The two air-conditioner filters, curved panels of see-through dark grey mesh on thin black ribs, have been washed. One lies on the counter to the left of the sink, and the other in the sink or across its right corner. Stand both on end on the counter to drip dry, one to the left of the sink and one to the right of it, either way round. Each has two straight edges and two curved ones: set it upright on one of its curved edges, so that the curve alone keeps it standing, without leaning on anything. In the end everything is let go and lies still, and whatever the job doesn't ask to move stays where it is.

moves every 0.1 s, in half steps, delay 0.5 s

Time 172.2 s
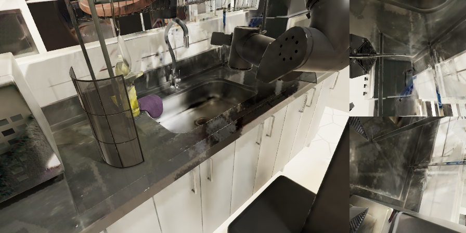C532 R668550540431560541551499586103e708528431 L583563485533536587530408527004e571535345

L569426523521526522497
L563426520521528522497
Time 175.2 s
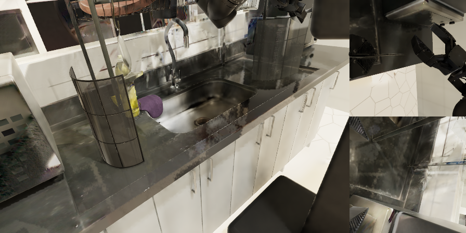C532 R668550540431560541551499586103e708528431 L646546499569561540551499414004e537517428

L497514500
L499508501
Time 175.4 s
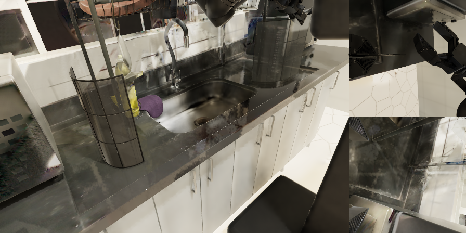C532 R668550540431560541551499586103e708528431 L646548499568561540551499414004e536517428

L497504503
L497504503
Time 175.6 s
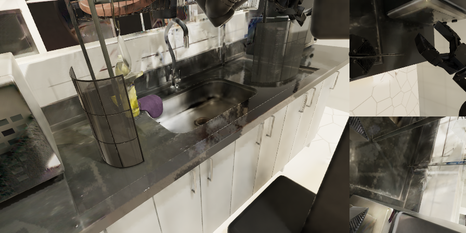C532 R668550540431560541551499586103e708528431 L646549499568561540551499414004e536517428

L497504503
L497504503
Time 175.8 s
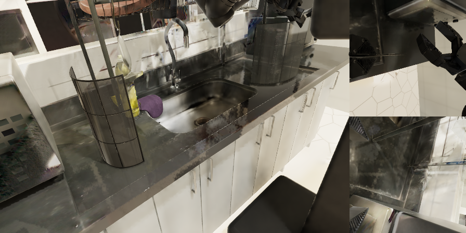C532 R668550540431560541551499586103e708528431 L646550499568561540551499414004e536517427

hold
hold
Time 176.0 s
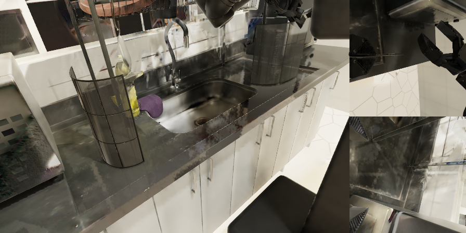C532 R668550540431560541551499586103e708528431 L645551499568561540551499414004e536517427

hold
L500506500
L500510500
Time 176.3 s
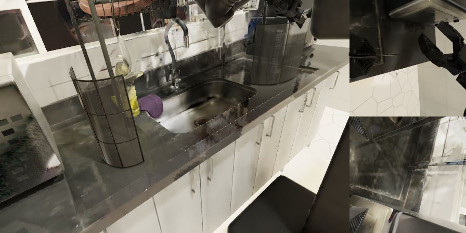C532 R668550540431560541551499586103e708528431 L645551499568561540551499414004e536517427

L500508500
L499506499
L499506499
L499506499
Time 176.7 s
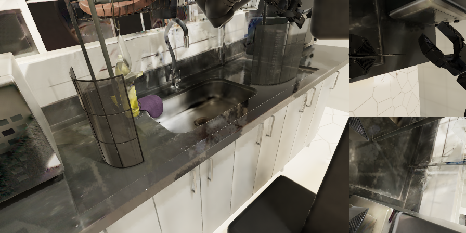C532 R668550540431560541551499586103e708528431 L645551499568561541552500414004e536517427

L497506497
L497506497
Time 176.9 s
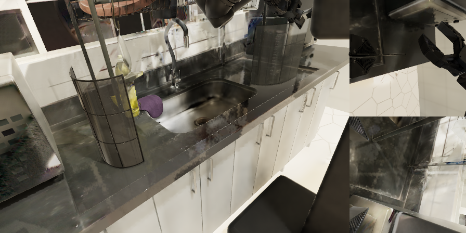C532 R668550540431560541551499586103e708528431 L645551500568561541551500414004e536517427

L499506499
L500506497
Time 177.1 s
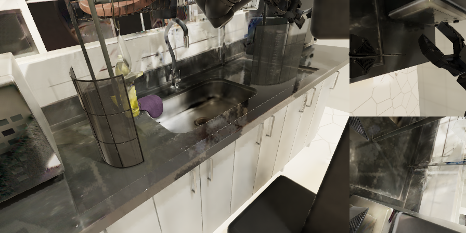C532 R668550540431560541551499586103e708528431 L646551500568561541551499414004e536517427

L499506499
L499504499
L499504499
L499506499
L499504499
L499504499499500501523
L499504499499500501523
L501498501500500500518
L503490503501500499507
L503490503
L503492503
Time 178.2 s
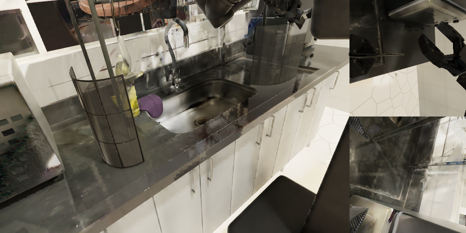C532 R668550540431560541551499586103e708528431 L645552499568562540551499414007e536517427

L501494501
hold
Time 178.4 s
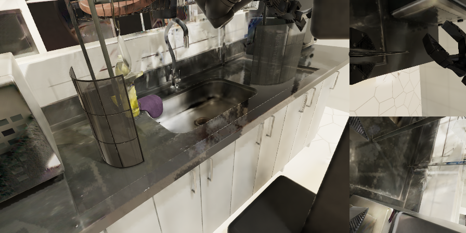C532 R668550540431560541551499586103e708528431 L645554499567562540552499414024e536517427

hold
hold
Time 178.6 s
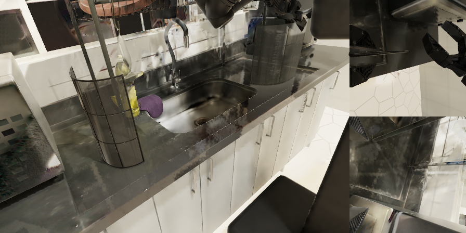C532 R668550540431560541551499586103e708528431 L645553499568562540552499414025e536517427

hold
hold
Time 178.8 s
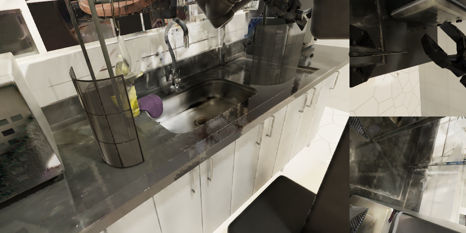C532 R668550540431560541551499586103e708528431 L645553499568562540552499414025e536517427

L485470490500500500513
L469442482500500500513
